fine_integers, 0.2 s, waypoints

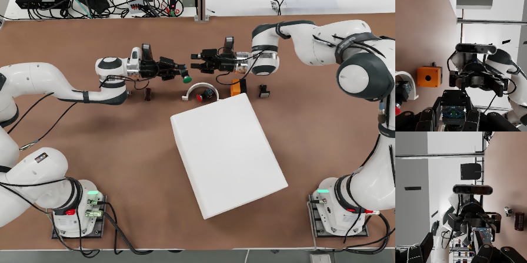R 530 54 212, 2 100 5, 2 5 -100, 62. L 519 104 169, 1 -100 -7, 3 -7 100, 37. Camera -90 22 1040, 35 1 -94, -1 -100 -2
53037,5400,21170,-15168,55,-300,6233,51941,10354,16868,16394,319,-208,3703

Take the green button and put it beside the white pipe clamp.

51998,5710,20009,-15427,64,-162,6245,52994,10480,17543,16242,348,-11,0
